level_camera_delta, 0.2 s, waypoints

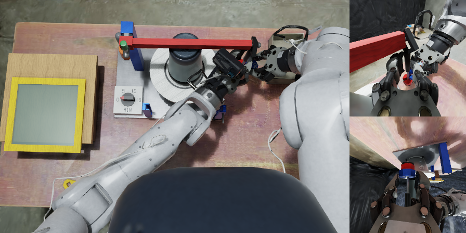R 226 912 307, -53 83 17, -29 1 -96, 42. L 193 823 310, 66 0 75, 75 0 -66, 15. Camera 1067, 0 98 17, 100 0 0

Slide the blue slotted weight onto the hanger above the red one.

R492500501500500500458 L500500500500500500485
